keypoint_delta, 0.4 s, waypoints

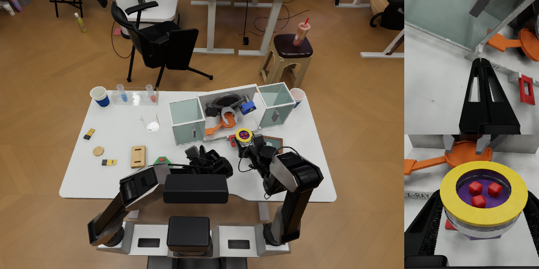R 187 802 459, -32 21 92, 94 1 33, 72. L 5 795 404, -12 34 93, 82 -49 29, 0. Camera 896, 1 86 51, 100 -1 0

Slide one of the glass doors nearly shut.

R500501500516496506484495496 L454468486503493503496473509
